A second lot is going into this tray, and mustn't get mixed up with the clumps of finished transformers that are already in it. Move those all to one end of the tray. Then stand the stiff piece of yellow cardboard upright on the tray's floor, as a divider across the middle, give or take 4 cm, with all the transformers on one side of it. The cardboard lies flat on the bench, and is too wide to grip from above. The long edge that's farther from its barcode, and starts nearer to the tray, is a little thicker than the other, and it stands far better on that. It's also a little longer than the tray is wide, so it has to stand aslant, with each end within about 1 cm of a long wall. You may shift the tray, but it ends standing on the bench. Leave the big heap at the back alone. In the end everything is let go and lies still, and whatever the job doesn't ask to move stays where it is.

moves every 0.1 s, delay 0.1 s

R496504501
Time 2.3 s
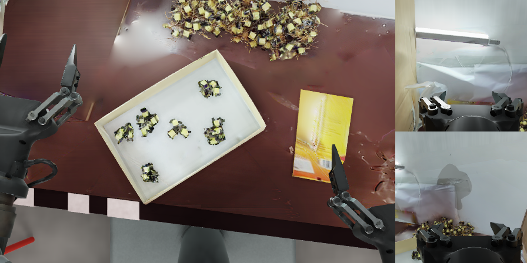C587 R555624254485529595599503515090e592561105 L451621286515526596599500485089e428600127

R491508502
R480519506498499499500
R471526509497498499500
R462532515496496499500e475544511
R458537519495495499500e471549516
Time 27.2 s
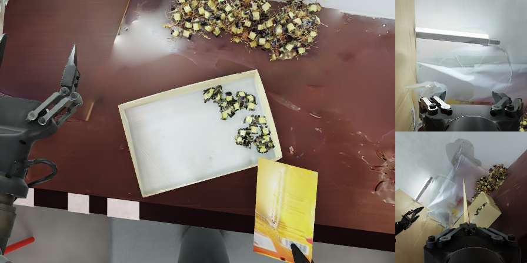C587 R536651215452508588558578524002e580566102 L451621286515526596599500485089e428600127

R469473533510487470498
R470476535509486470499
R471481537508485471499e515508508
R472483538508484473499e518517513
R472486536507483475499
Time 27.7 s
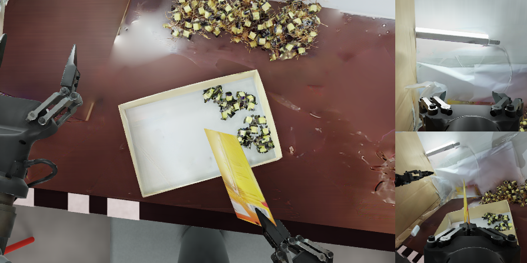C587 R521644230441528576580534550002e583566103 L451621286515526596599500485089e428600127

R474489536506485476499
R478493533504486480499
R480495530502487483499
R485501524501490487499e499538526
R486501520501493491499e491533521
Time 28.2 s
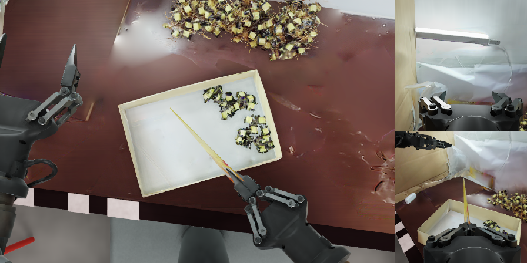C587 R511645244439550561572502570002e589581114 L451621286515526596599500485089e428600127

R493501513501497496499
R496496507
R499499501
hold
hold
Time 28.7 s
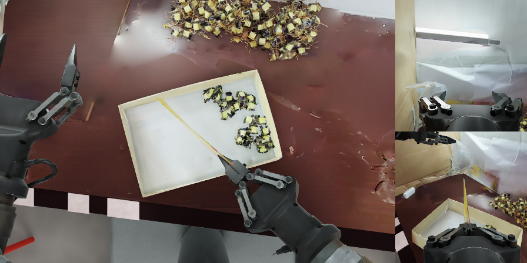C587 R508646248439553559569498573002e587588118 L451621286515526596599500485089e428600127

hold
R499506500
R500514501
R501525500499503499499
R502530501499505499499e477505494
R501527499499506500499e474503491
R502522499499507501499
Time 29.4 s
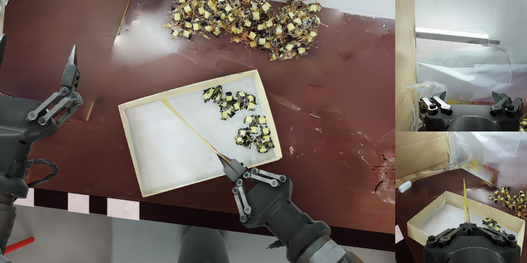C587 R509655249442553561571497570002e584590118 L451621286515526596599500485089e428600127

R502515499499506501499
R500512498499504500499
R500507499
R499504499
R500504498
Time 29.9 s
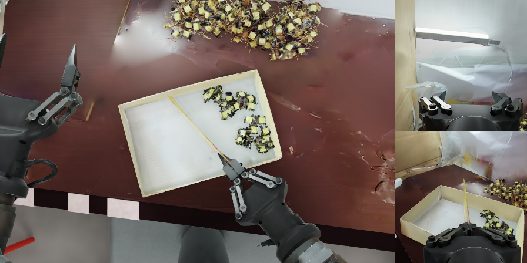C587 R509660249446553565576497565002e578590116 L451621286515526596599500485089e428600127

R500504498
R501504498
R501504498
R501504498
R501504498
R501503498
R501503498
R501503498
R500503498
R500503498
R501503498
R501503499
R501503499
R500503498
R500503498
R500502499499500500514
R500501499499500500506
hold
R498492504
R498492504502500501524
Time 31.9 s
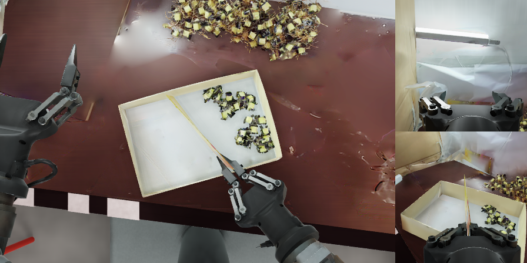C587 R509663248446555564576499565006e577590116 L451621286515526596599500485089e428600127

R498492504502500501525
R499494503501500500518
R500496502
R500497502
hold
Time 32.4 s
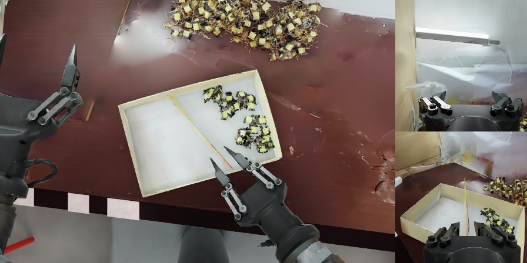C587 R509661248446554565576498565030e578589116 L451621286515526596599500485089e428600127

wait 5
R503496496
R506491493
R513480483
R519470476
R521469473
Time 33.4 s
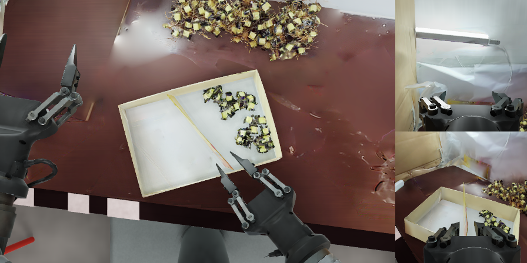C587 R512654245446554565576498565030e579584112 L451621286515526596599500485089e428600127

R520472474
R515481481
R510489487
R504496494e509489498
R501499497e507495500
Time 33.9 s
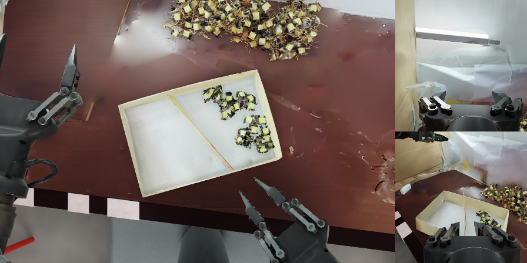C587 R519644237446554565576498565030e585569105 L451621286515526596599500485089e428600127

hold
hold
hold
hold
hold
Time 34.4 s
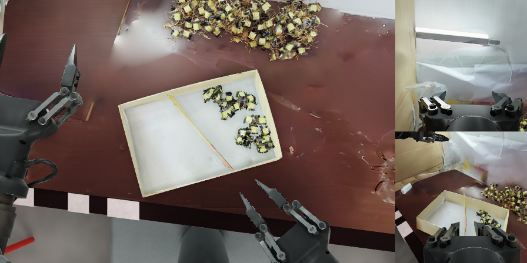C587 R519644236446554565576498565030e586568105 L451621286515526596599500485089e428600127

hold
hold
hold
hold
hold
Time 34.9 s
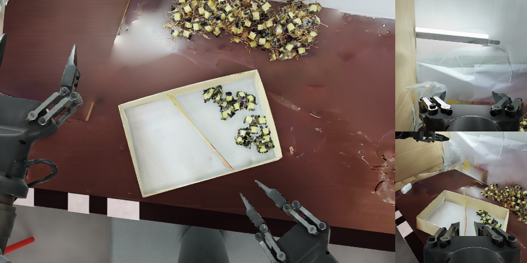C587 R519644236446554565576498565030e586568105 L451621286515526596599500485089e428600127

hold
hold
hold
hold
hold
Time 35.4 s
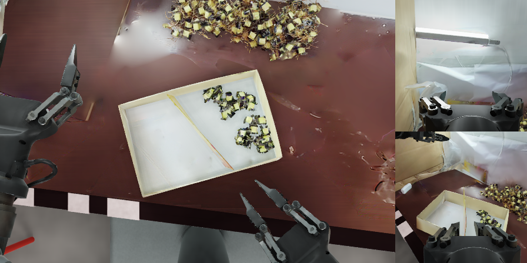C587 R519644236446554565576498565030e586568105 L451621286515526596599500485089e428600127

done
